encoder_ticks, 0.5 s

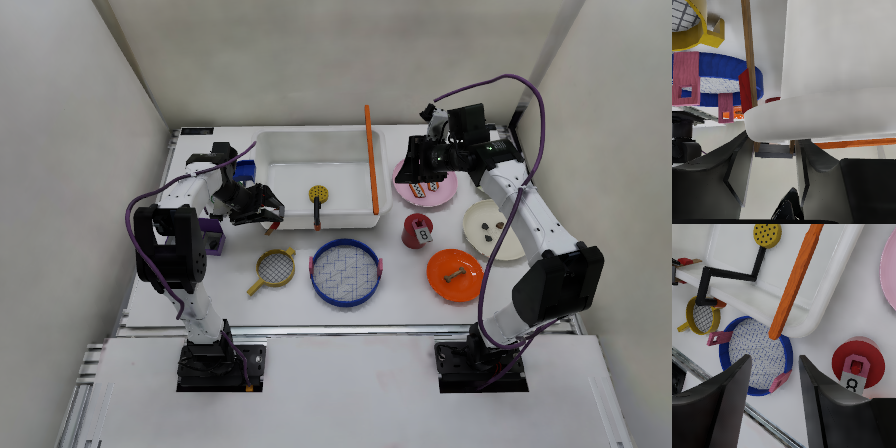R joints 14 88 86 -44 -25 10, 358 -133 255, 51 55 -66, 38 -83 -41, 39. L joints -1 103 78 -60 28 -92, 343 183 127, 6 -48 -87, 100 0 7, 32. Camera -201 36 959, 52 0 -85, -1 -100 0
2209,3050,3024,1543,1765,2162,39,2032,3225,2934,1364,2369,1000,32

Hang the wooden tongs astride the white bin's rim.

2209,3050,3024,1543,1765,2162,39,2032,3227,2939,1361,2368,1000,48
